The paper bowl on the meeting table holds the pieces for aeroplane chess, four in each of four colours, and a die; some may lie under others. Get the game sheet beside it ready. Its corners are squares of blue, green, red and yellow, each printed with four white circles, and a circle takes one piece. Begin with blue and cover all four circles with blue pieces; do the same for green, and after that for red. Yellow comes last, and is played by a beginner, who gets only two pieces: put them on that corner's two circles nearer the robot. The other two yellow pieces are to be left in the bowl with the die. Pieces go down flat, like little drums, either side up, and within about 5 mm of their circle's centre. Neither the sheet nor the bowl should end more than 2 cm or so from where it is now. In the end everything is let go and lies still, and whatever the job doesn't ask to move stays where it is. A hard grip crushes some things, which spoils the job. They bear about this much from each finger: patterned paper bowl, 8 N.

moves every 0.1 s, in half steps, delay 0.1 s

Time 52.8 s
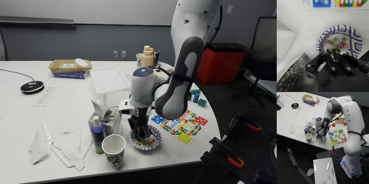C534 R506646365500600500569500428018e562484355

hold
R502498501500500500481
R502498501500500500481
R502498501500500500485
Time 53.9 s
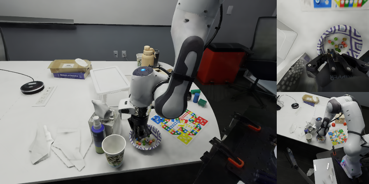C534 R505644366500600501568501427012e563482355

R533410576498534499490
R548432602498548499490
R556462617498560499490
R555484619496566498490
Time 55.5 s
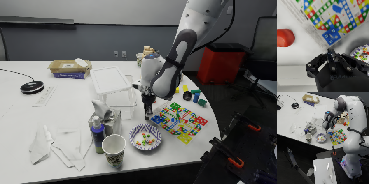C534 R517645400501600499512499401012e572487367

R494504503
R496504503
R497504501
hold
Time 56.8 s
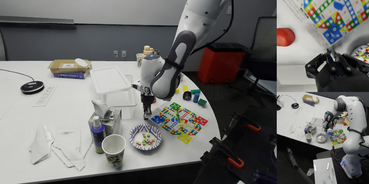C534 R516646401500600500511500401018e571488367

hold
R501486498500500500507
R501476498500500500507
R501472498
R501470498499502502500
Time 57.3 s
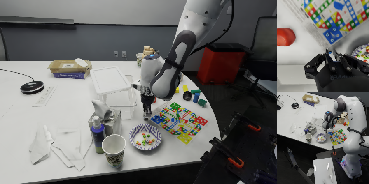C534 R515645401500600500511500401025e571487367

R503472495500508509500
R506474492500516518500
R508476489499522531500
R512478486499524540500
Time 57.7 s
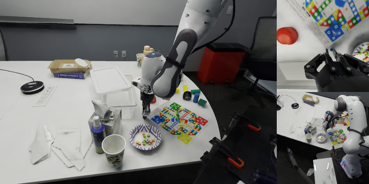C534 R513644403492600503506503400025e573487368

R514478482497526544500
R512478481496526546500
R507484483495526540500
R502492483494524533500
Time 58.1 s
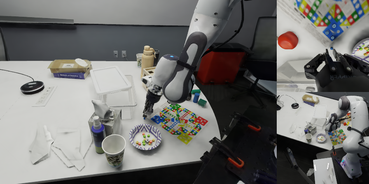C534 R514641403470595506493504400025e579488373

R498504486493518521500
R496512487494510512500
R495522488496506507500
R493528492497504505500
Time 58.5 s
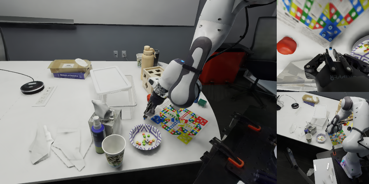C534 R515643401463593506486501401025e583491377

R492524498
R493516501
R493508505
R493504505
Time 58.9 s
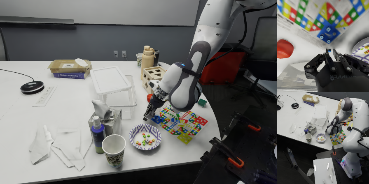C534 R514645400462592506485500401025e583494378

R495500504
R496500503
hold
hold
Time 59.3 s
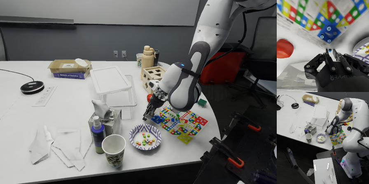C534 R514645401461592506485500401025e583494378

hold
hold
hold
hold
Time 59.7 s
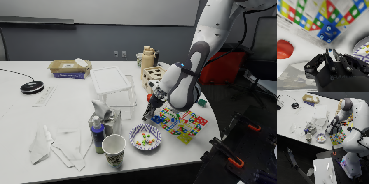C534 R514646401461592506484499401025e583494378

hold
hold
hold
R500500500501500498475
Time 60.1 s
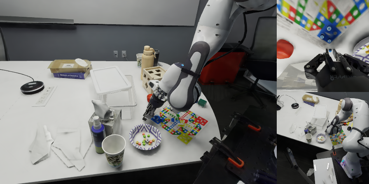C534 R514646401461592506485500401025e583494378

R500500500501500498475
R500500500500500500478
R498500499500500500488
R498484499500500500490
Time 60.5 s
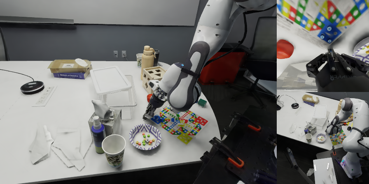C534 R514646401461592506484500401010e583494378

R498468499500500500490
R504460497497500496490
R510454498496502495490
R524456492487510486490
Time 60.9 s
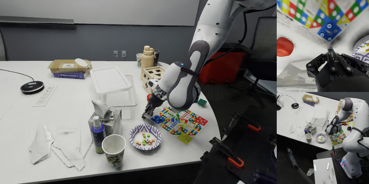C534 R512643402460591506485500401010e584493378

R539462486478518477490
R547466484469526464490
R549468480463530454490
R549468480458532442490
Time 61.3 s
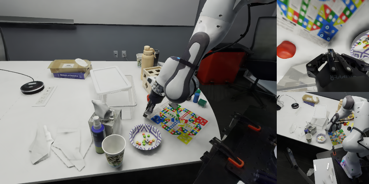C534 R516642400472596498476491403010e584487376

R544470485457534435490
R540474489460534429490
R538480493465534425490
R538488497468534422490
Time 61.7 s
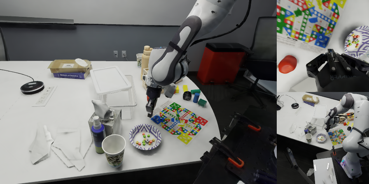C534 R522638397503597477458480412010e581484372

R536496501472534420490
R534506504478534425490
R532516508483534428490
R531526510490530441490
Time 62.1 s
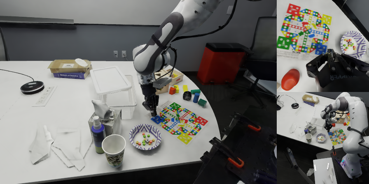C534 R528636395532586460440486422010e573491370

R530528511495526450490
R525534513499518463490
R519534515502514474490
R513536514503510481490
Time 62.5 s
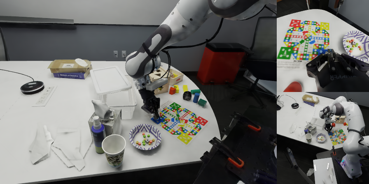C534 R531641394542578454432494427010e568503370

R511534513506508485490
R510520512505506487490
R508508511505506487490
R508498511505504487490
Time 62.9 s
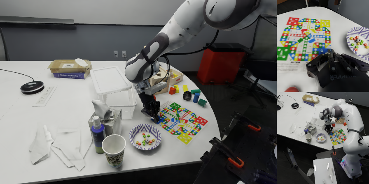C534 R531645395543577453431495428010e568509370

R508496511506504489490
R511496510506504489490
R511496510506504489490
R510496507505504491490
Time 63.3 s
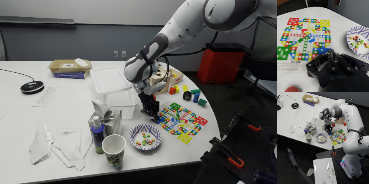C534 R531645395544577454430497429010e567510370

R509498505504502493490
R505498503
R504498502
hold
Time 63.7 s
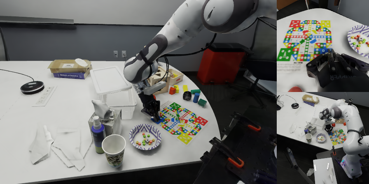C534 R532645396546576454429500429010e567511369

hold
hold
hold
R503500499500500500514
R503500499500500500508
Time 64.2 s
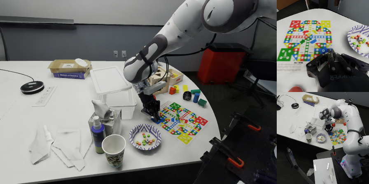C534 R532645396546576454429500429010e567511369

R503500499500500500508
hold
hold
hold
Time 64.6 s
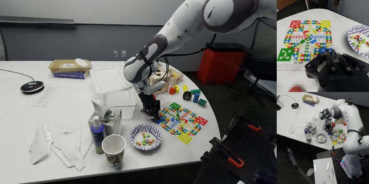C534 R532645396546576454429500429018e567510369

R503476499
R503454499
R500430496500496504500
R498410490498492508500
R492408471499478524500
R488414453497462539500
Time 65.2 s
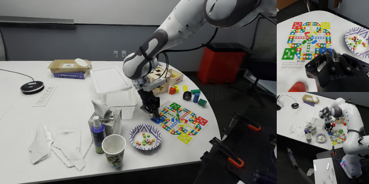C534 R530638397545578456431499428018e567503368

R484434435505448555500
R485448420512440563500
R490462411520434565500
R495468407525430565500
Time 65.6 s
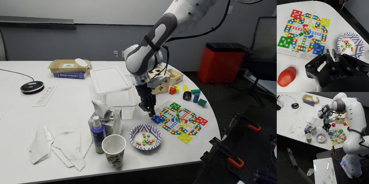C534 R522633390531590470454487412018e570487365

R496474408529428560500
R495476410529426556500
R493486415526430545500
R490494420522436536500
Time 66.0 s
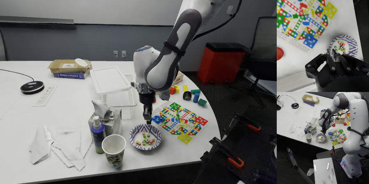C534 R518634378510599491490492401018e572475359

R491514443517454524500
R493532462510470515500
R495536484507482508500
R495540497503490506500
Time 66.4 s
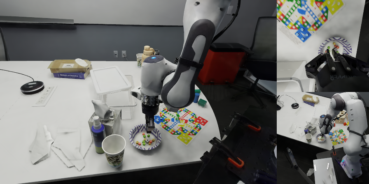C534 R518638369503600498508498400018e567475354

R493530505503494506500
R490516511503496506500
R487506511503496506500
R485500508503496506500
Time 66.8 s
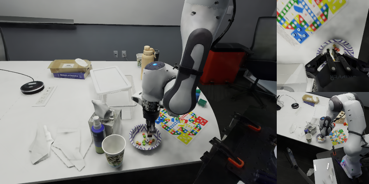C534 R519642369503600499509498400018e565478354

R486498506502496505500
R486498506502496505500
R489498503502496505500
R494500503
